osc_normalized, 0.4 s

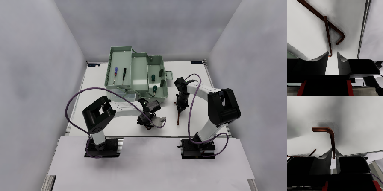R 229 -217 42, -5 -2 -100, -21 -98 3, 10. L 151 48 22, -5 -12 -99, -96 27 2, 31. Camera -119 23 854, 51 2 -86, 0 -100 -2

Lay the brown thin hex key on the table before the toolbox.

[-0.051, 0.020, -0.128, -0.007, -0.005, 0.065, 1.00, -0.001, 0.003, -0.011, -0.001, 0.001, 0.001, 0.33]
